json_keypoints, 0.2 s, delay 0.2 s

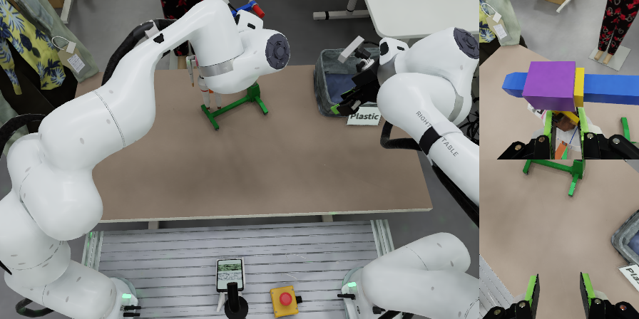R 414 -286 304, 27 42 -87, 76 -65 -8, 50. L 584 61 336, 63 48 -61, 60 -80 -1, 27. Camera -140 -8 1093, 45 -1 -89, -4 -100 -1
{"right": {"points": [381.2, -336.9, 408.3, 387.2, -263.7, 307.1, 440.3, -309.0, 301.7]}, "left": {"points": [508.5, 3.8, 409.8, 598.1, 42.6, 336.2, 570.0, 80.0, 336.5]}}

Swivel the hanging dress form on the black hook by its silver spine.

{"right": {"points": [381.3, -336.9, 408.3, 387.2, -263.8, 307.1, 440.3, -309.0, 301.7]}, "left": {"points": [508.2, 4.1, 409.8, 602.4, 36.7, 336.2, 565.6, 85.9, 336.6]}}
